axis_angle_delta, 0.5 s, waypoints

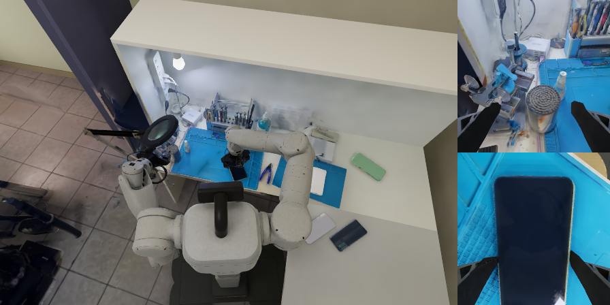R 445 -65 16, 0 0 -100, -28 96 0, 82. L 465 294 163, 79 -23 -57, -29 -96 -2, 82. Camera -200 -25 1215, 52 0 -85, -4 -100 -2

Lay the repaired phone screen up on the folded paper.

right position: -0.1 -0.1 -0.3; rotation: -0.96 -0.23 -0.15 0.1; gripper: 6.4
